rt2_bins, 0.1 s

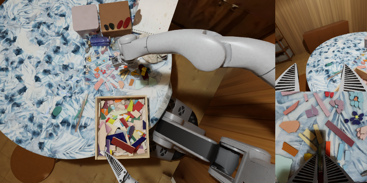R 578 -243 22, 0 0 -100, 65 -76 0, 12. L 471 227 392, 93 -1 -37, -13 -95 -30, 119. Camera 429 -25 954, 5 -11 -99, -90 -44 0

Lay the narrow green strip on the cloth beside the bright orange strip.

0 125 126 142 127 128 128 230 128 128 128 128 128 128 2
